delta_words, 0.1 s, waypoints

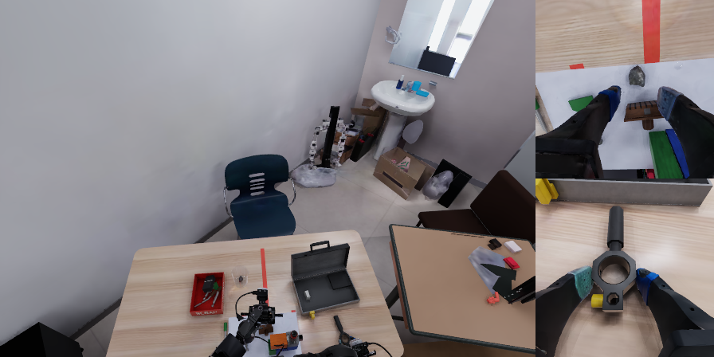R 308 1242 297, -22 46 86, 97 0 25, 42. L -33 1205 377, 0 97 26, 100 1 -3, 39. Camera 1256, -1 71 70, 100 1 0

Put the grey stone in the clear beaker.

R down 1 ccw 1 close 13 L right 2 down 4 tipaway 0 open 1
